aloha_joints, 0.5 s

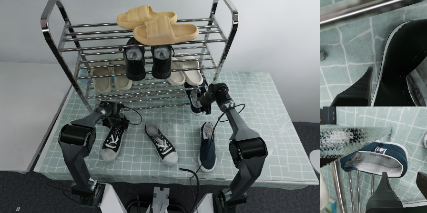R joints 14 103 -94 1 64 90, 426 -199 175, 32 8 -94, -92 -22 -33, 48. L joints -5 103 -63 -5 47 -1, 341 249 28, 5 -2 -100, -10 -99 1, 92. Camera -113 10 907, 57 1 -82, 5 -100 3
[-0.082, 1.800, -1.108, -0.095, 0.829, -0.024, 0.96, 0.245, 1.797, -1.635, 0.017, 1.111, 1.569, 0.50]

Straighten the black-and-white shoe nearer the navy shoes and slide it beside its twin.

[-0.078, 1.558, -1.051, -0.075, 0.966, -0.031, 0.97, 0.245, 1.797, -1.635, 0.017, 1.111, 1.569, 0.50]
